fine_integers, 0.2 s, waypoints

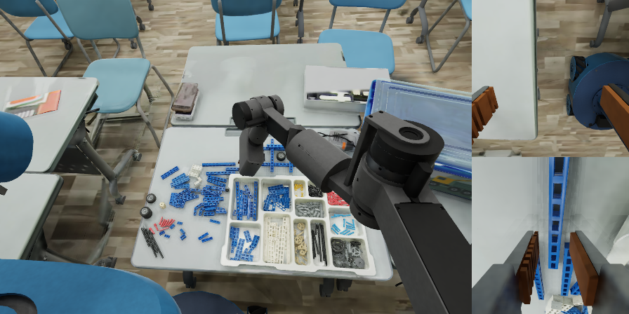R 512 -149 30, 5 30 -95, -100 -6 -7, 20. L 305 434 225, -2 -3 -100, 7 -100 2, 68. Camera 79 -212 749, 54 10 -84, 7 -100 -7
51235,-14925,3047,-21006,19630,2497,1991,30529,43411,22450,31146,1012,-308,6800

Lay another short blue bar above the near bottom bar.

51291,-15230,2621,-20805,19810,2456,2076,30526,43388,22446,31138,1013,-327,6800
